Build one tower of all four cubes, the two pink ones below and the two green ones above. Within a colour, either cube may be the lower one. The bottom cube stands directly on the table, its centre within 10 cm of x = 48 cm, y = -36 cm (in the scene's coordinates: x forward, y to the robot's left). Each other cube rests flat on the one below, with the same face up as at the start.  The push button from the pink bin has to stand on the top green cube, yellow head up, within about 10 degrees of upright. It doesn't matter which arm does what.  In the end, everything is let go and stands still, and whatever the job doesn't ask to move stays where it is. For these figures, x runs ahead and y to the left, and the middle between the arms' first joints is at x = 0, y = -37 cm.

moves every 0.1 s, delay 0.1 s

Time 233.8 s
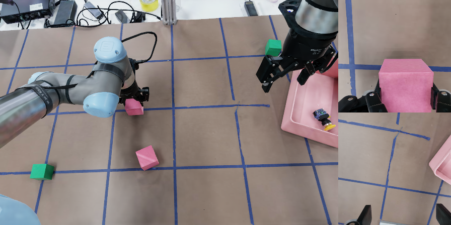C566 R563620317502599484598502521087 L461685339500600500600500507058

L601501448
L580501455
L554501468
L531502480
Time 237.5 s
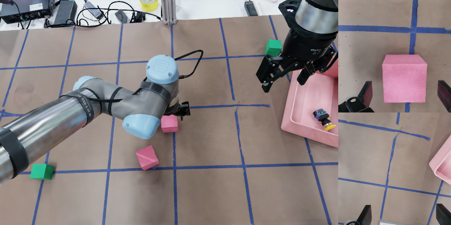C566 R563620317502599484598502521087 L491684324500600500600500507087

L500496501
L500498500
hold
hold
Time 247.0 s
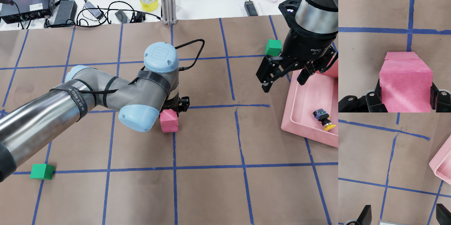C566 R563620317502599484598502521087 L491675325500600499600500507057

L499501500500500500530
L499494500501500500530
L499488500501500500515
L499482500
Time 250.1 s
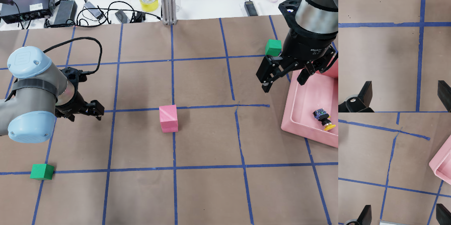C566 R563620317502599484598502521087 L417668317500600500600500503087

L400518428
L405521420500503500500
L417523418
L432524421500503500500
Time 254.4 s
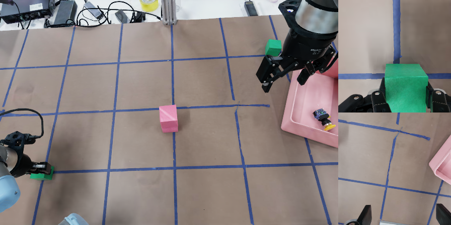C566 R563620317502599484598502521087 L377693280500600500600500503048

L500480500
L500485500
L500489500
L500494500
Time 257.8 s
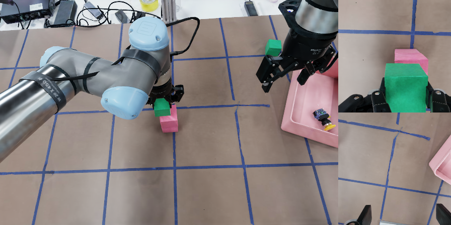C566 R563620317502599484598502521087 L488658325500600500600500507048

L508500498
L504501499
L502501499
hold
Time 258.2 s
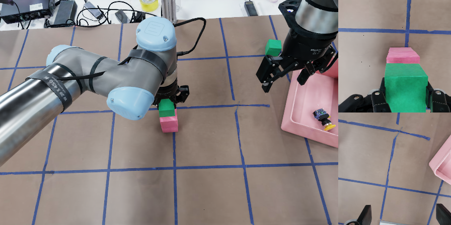C566 R563620317502599484598502521087 L490658325500600500600500507048

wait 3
L501506500
L501511500
L501514500
L501513500
L501512500
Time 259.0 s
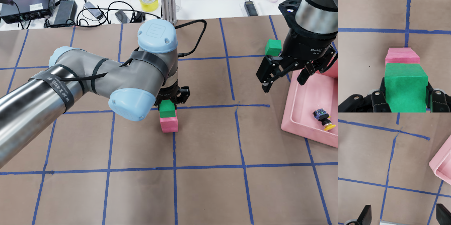C566 R563620317502599484598502521087 L491659325500600499600500507048

L500511500
L500509500
L500507500
L500505500500500500540
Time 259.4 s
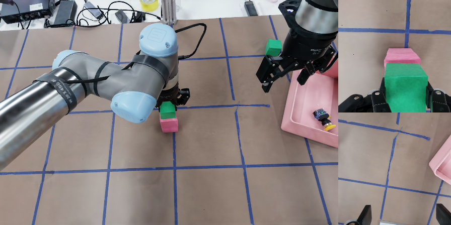C566 R563620317502599484598502521087 L491662325500600499600500507048

L500503500500500500540
L500502500500500500540
L500501500500500500540
L500494500500500500539
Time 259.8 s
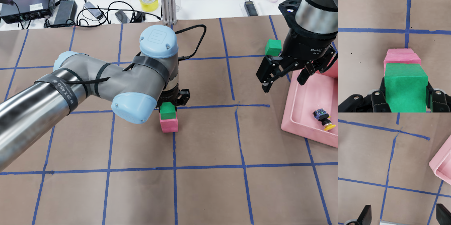C566 R563620317502599484598502521087 L491663325500600499600500507063

L500488500500500500524
L500482500500500500510
L500476500
L500474500
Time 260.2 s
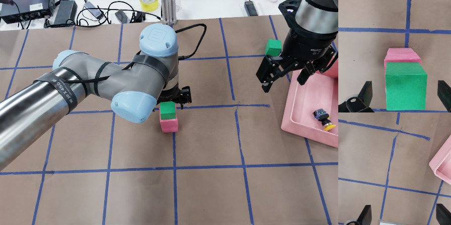C566 R563620317502599484598502521087 L491661325500600499600500507087

L500479500
L500484500
L500490500
L500493500
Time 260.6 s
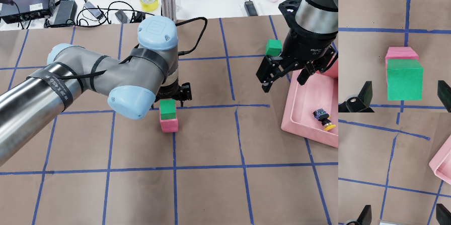C566 R563620317502599484598502521087 L491657325500600499600500507087

L500495500
L500496501
L500497501
L500497501
L500497501
L500497500
L500497500
L500497500
L500497500
L500498500
hold
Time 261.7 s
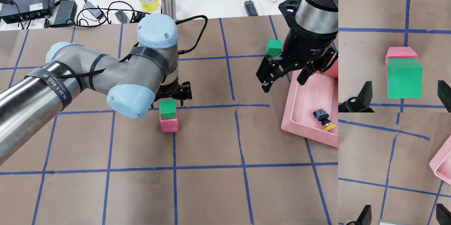C566 R563620317502599484598502521087 L491656325500600499600500507087

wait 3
L490496503500498500500
L462486511500494500500
L422472518500489500500
L378459521500483500500
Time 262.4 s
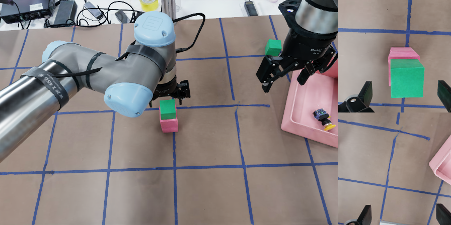C566 R563620317502599484598502521087 L488654326500600500600500509087

L393464516500485500500
L368457508500482500500
L401469502500486500500
L379462493500483500500
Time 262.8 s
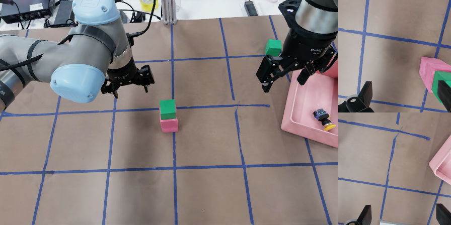C566 R563620317502599484598502521087 L461644330500600500598500522087

L366459481500480500500
L391467481500483500500
L389467472500482500500
L401471468500484500500
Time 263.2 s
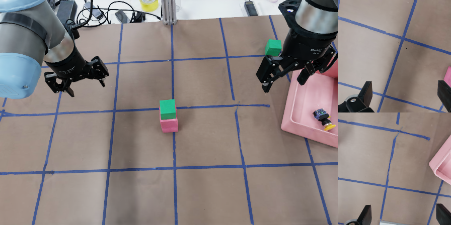C566 R563620317502599484598502521087 L432635328500600500593500536087

L419476470499486500500
L443484476499490500500
L466491484499494500500
L482496491500497500500
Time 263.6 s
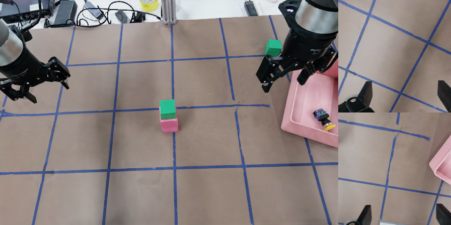C566 R563620317502599484598502521087 L412629322500600500588500547087

L491499495
L496500497
L498501499
hold
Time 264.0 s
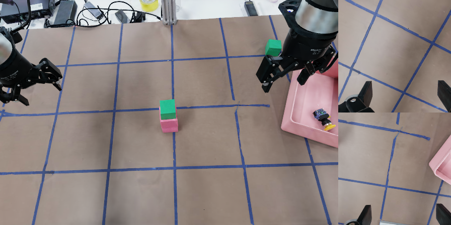C566 R563620317502599484598502521087 L408628320500600500588500548087

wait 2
R502501507
R506506528501503500500
R514514560503506500500
R525526596504509500500
R536542629506513500500
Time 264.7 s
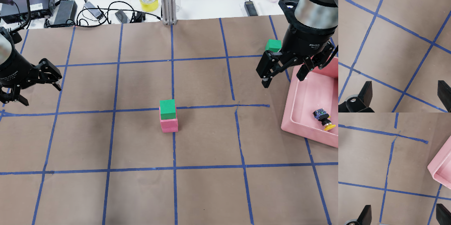C566 R565622325502599485598501518087 L408628320500600500588500548087

R532538608505511500500
R542553625506513500500
R532542592504509500500
R544560610505511499500
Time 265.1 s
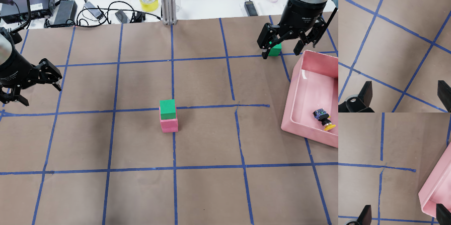C566 R572630351500599489600501510087 L408628320500600500588500548087

R534548583504509499500
R546567601505511499500
R557585611506513500500
R548572590505511500500
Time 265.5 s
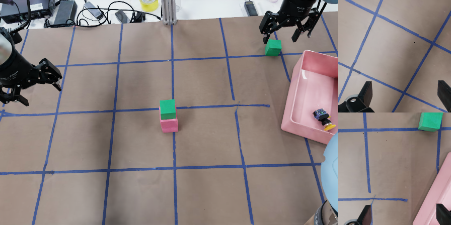C566 R582644374500600492600500501087 L408628320500600500588500548087

R554585592505512500500
R554588585505512500500
R543570564504509500500
R540567556504508500500
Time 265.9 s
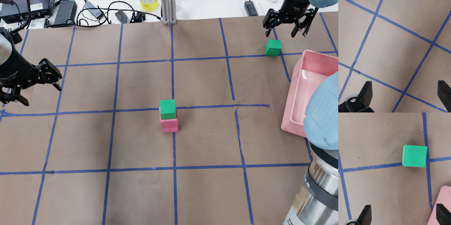C566 R596666399500600497600500490087 L408628320500600500588500548087

R531553541503506500500
R522538528502504500500
R514524517501503500500
R508513509
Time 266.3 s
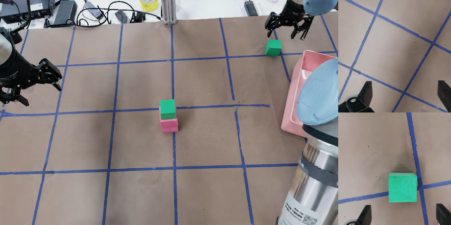C566 R602677408500600499599500486087 L408628320500600500588500548087

R504507505
R502504503
R501502502
hold
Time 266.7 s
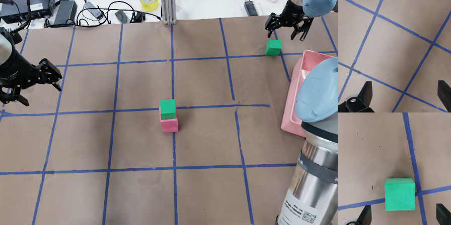C566 R604679409500600499599500485087 L408628320500600500588500548087

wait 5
R500506500
R499512500
R499518500
R498522500
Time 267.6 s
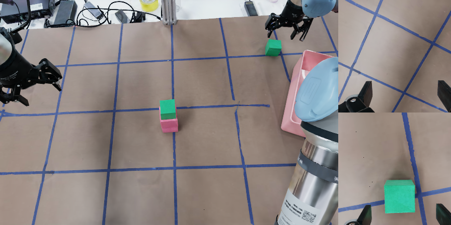C566 R604680410500600500599500485087 L408628320500600500588500548087

R498520500
R498520500500499500500
R498519500
R497519500
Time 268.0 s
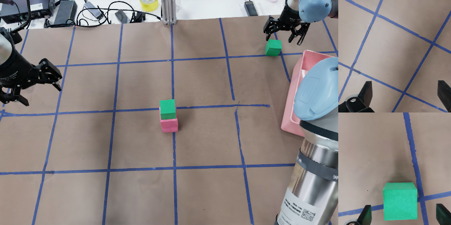C566 R604685410500600500599500485087 L408628320500600500588500548087

R497519500
R497518500
R497517500
R497512500
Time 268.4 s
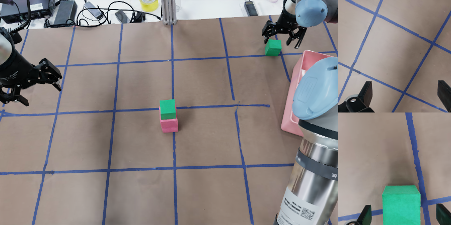C566 R604689410500600500599500485087 L408628320500600500588500548087

R498511500
R498510500
R498508499
R498506499
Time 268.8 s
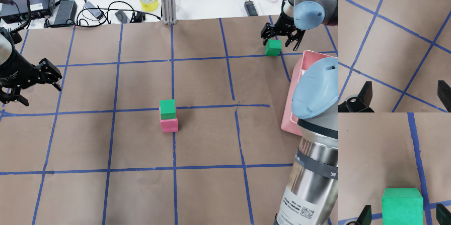C566 R604692410500600500599500485087 L408628320500600500588500548087

R498505499
R498503499500499500460
R498503499500499500460
R498502499500499500460
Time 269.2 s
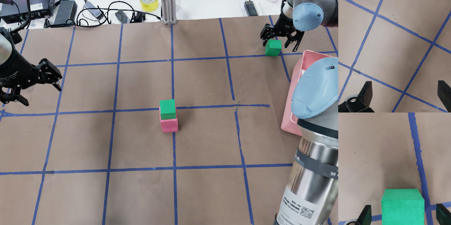C566 R604693410500600500599500485087 L408628320500600500588500548087

R498502499
R498501499500499500460
R498501499500499500460
R498501499500499500460
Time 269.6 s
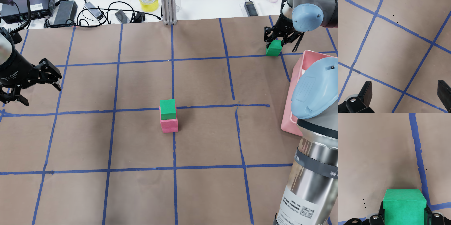C566 R603693410500600500599500486049 L408628320500600500588500548087

R498500500500500500460
R499494500500500500460
R499488500
R499482500
R499478500
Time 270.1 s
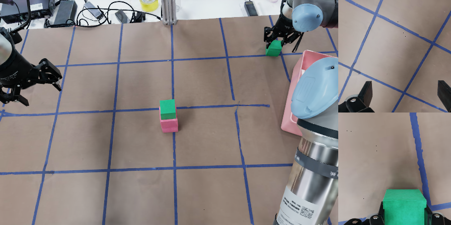C566 R603693410500600500599500486049 L408628320500600500588500548087

R500480501
R500484501
R500489501
R500492501
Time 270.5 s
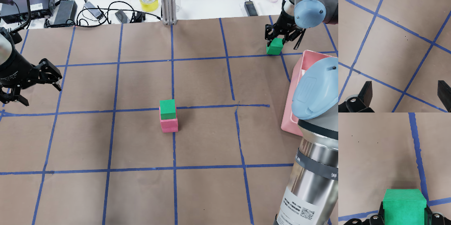C566 R603689410500600499599500486049 L408628320500600500588500548087

R500494501
R500494501
R500495501
R499496501
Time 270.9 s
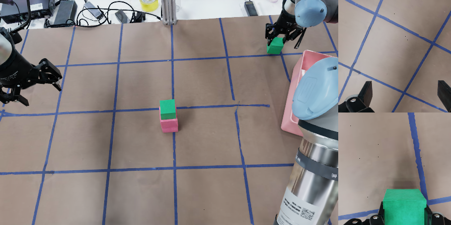C566 R603688410500600500599500486049 L408628320500600500588500548087

R499498501
hold
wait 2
R488495498
R455482490500498500490
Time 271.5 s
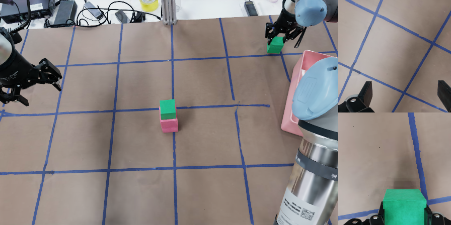C566 R603688410500600500599500486049 L408628320500600500588500548087

R408464475500496500490
R355445452499494500490
R373452456499494500490
R404464464500496500490
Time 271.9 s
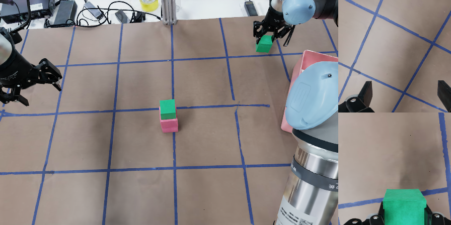C566 R579678404500600500599500489049 L408628320500600500588500548087

R382456443500495500490
R410467454500496500490
R369451420500494500490
R397461433500495500490
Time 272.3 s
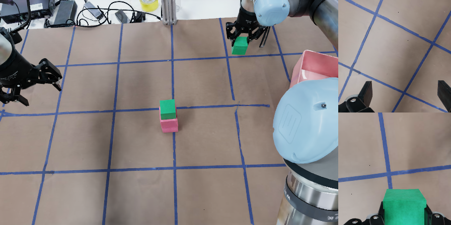C566 R557670395500600500600500493049 L408628320500600500588500548087

R369450399499493499490
R401462418499494499490
R384454387499493499490
R414466410500495500490
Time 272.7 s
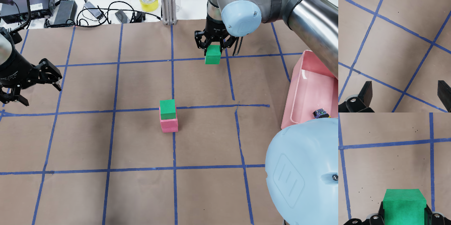C566 R525657372500600500600500498049 L408628320500600500588500548087

R406461385500494500490
R432472411500495500490
R430470394500494500490
R437473394500494500490
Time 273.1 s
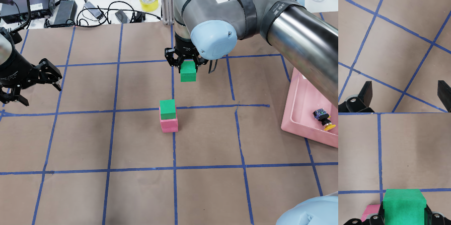C566 R504648348500600500600500503049 L408628320500600500588500548087

R449477406500495500490
R465485431500497500490
R480491457
R491497477
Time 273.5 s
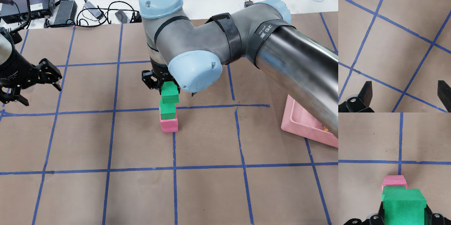C566 R492643328500600500600500507049 L408628320500600500588500548087

R496499488
R499501494
R500501497
R501501498
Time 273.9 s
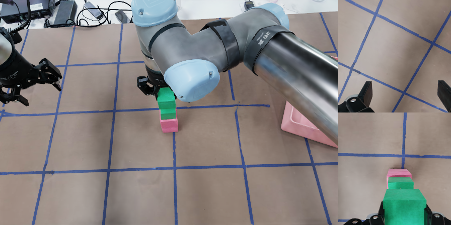C566 R491642325499600500600500507049 L408628320500600500588500548087

hold
hold
R501502499
R501502499
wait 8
R499506501
R499512501
R499517501
R499522501
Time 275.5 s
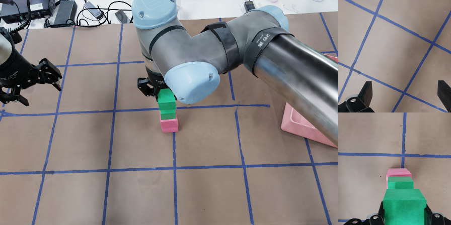C566 R491644325500600500600500507049 L408628320500600500588500548087

R499519500
R499517500
R499514500
R499511500
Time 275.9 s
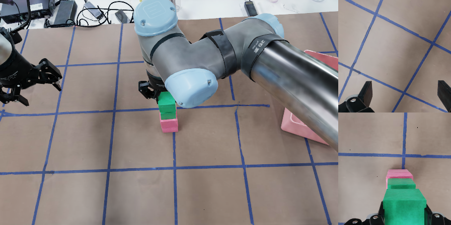C566 R491648325500600500600500507049 L408628320500600500588500548087

R499508500
R500506500499500499539
R500505500499500499539
R500504500499500499539
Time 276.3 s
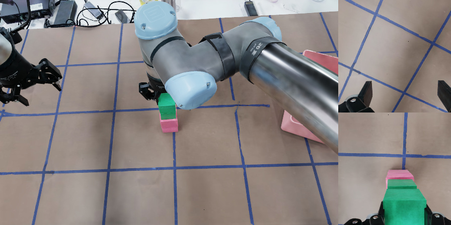C566 R491650325500600500600500507049 L408628320500600500588500548087

R500503500500500500539
R499495500500500500537
R499489500500500500520
R499483500
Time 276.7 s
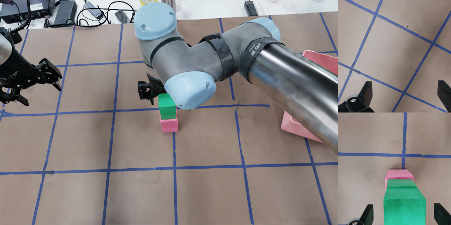C566 R491650325500600500600500507087 L408628320500600500588500548087

R499478500
R499475500
R500474500
R500480500
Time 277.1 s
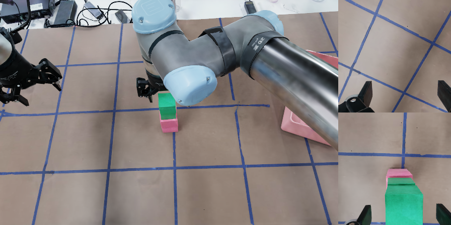C566 R491645325500600500600500507087 L408628320500600500588500548087

R500480500500500500468
R500480500500500500468
R499478500500500500468
R499476500
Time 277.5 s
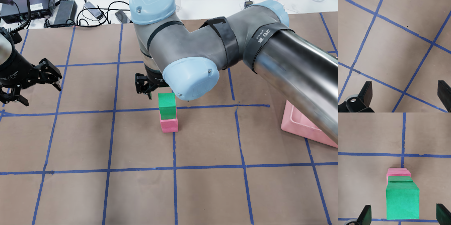C566 R491640325500600500600500507076 L408628320500600500588500548087

R499481500500500500480
R499486500500500500495
R500491500
R500495500
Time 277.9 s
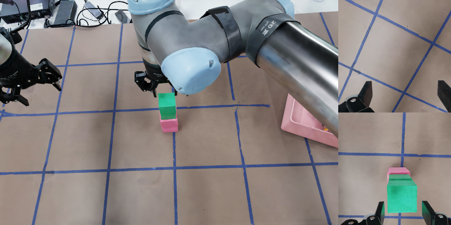C566 R491636325500600500600500507055 L408628320500600500588500548087

R500497500
R500498500
hold
hold
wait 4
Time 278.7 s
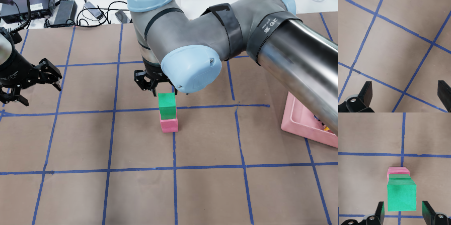C566 R491635325500600500600500507055 L408628320500600500588500548087

hold
R503501502
R514503509
R531507518500498500500
R552512529500497499500
R575518538499496499500
R597522544499495498500
R618526546499494498500
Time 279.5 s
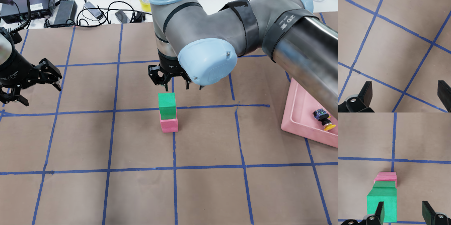C566 R502637331501600500600499509055 L408628320500600500588500548087

R596521535499495499500
R610523532499494499500
R623526528498493499500
R600521520498495499500
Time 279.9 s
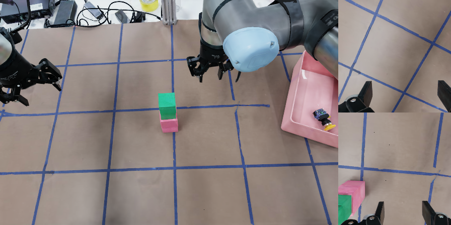C566 R531643342502600499599498515055 L408628320500600500588500548087

R616524516498494499500
R629527508498493499500
R605522504498495499500
R618524497498494499500
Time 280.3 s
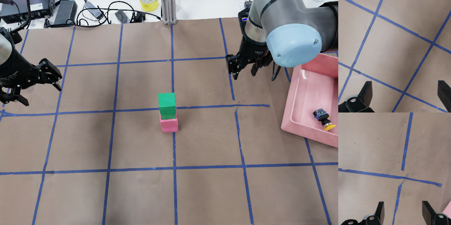C566 R559649346503600497598498520055 L408628320500600500588500548087

R626526488497493499500
R601521488498495500500
R609523479497494500500
R611524471497494500500
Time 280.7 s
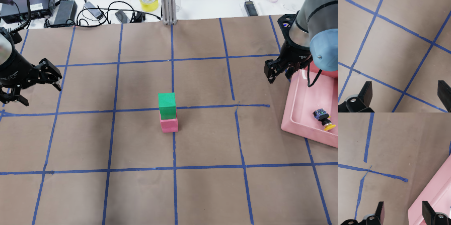C566 R583654344504600496597497524055 L408628320500600500588500548087

R616525463497493500500
R615526456497493501500
R605524454497494501500
R590521455497495501500
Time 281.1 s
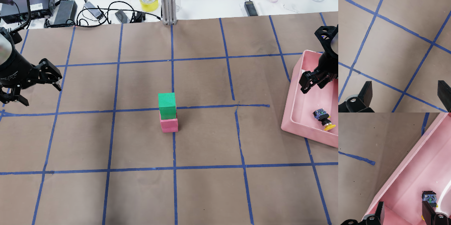C566 R613660335504600493595499530055 L408628320500600500588500548087

R571518460498496501500
R551513469499497501500
R532509479
R518505488
